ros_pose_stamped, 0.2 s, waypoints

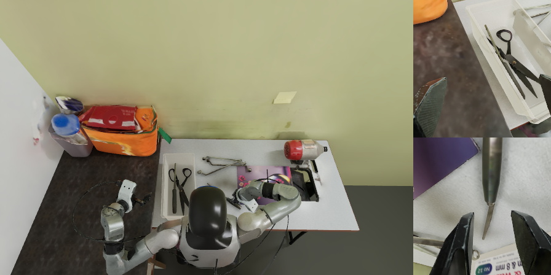R 192 -129 70, 17 25 -95, -80 60 1, 32. L 161 280 255, 73 -33 -60, -37 -93 5, 82. Camera -152 21 1124, 56 -1 -83, 0 -100 1
right_pose: {position: {x: 0.1920, y: -0.1290, z: 0.0700}, orientation: {x: -0.440, y: 0.885, z: 0.073, w: 0.132}}
right_gripper: {position: 0.0317}
left_pose: {position: {x: 0.1608, y: 0.2804, z: 0.2550}, orientation: {x: 0.881, y: -0.159, z: 0.433, w: 0.108}}
left_gripper: {position: 0.0822}

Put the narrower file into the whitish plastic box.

right_pose: {position: {x: 0.1877, y: -0.1326, z: 0.0681}, orientation: {x: -0.447, y: 0.883, z: 0.068, w: 0.128}}
right_gripper: {position: 0.0320}
left_pose: {position: {x: 0.1608, y: 0.2803, z: 0.2551}, orientation: {x: 0.880, y: -0.159, z: 0.433, w: 0.108}}
